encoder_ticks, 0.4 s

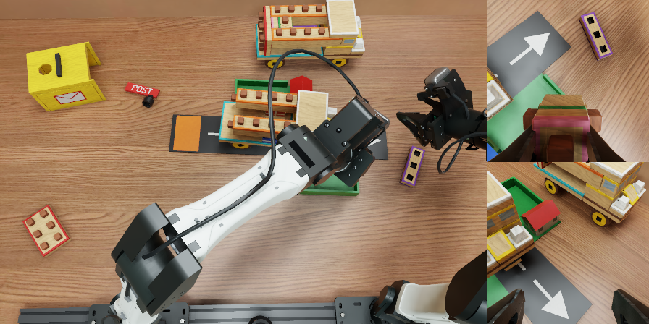R joints -25 90 68 -38 -47 -55, 378 -299 202, 64 50 -58, 65 -76 5, 61. L joints -54 112 97 -39 6 -11, 286 -178 185, 27 -54 -80, -74 -65 19, 31. Camera 18 44 908, 34 -2 -94, -3 -100 1
1761,3068,2817,1615,1519,1424,61,1439,3324,3154,1605,2118,1922,31

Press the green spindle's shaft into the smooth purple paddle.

1809,3096,2907,1527,1559,1592,61,1528,3250,3064,1704,2203,1873,18
